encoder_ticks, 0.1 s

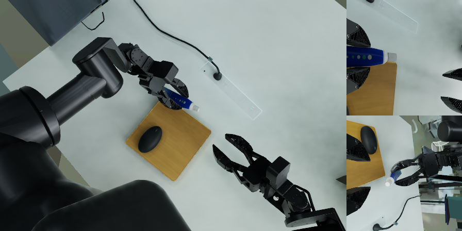R joints -45 -45 88 -92 -43 -8 31, 328 43 186, -4 92 -38, 99 0 -10, 45. L joints 18 23 10 -110 -24 11 -74, 333 233 135, 27 -61 -75, -94 -33 -6, 35. Camera 142 43 957, 16 20 -97, 77 -64 0
1537,1538,3046,1000,1560,1958,2403,45,2255,2305,2161,797,1780,2168,1206,35

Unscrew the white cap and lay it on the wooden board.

1551,1544,3048,1008,1550,1952,2397,44,2267,2300,2131,779,1778,2142,1213,0
